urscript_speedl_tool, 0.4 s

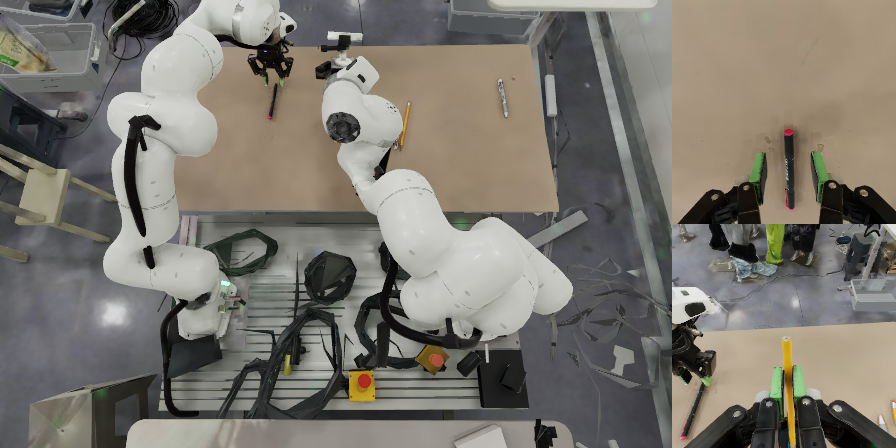R 7 888 740, -1 48 88, 100 0 0, 6. L -210 1112 847, -3 98 -18, 99 1 -11, 38. Camera 1150, -1 95 31, 100 1 0

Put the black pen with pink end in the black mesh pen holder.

speedl(in_tool([-0.147, 0.019, 0.069, 0.00, 0.00, 0.00]), a=5) # right
rq_move(255) # right
speedl(in_tool([0.010, 0.001, 0.043, -0.01, 0.01, 0.00]), a=5) # left
rq_move(255) # left
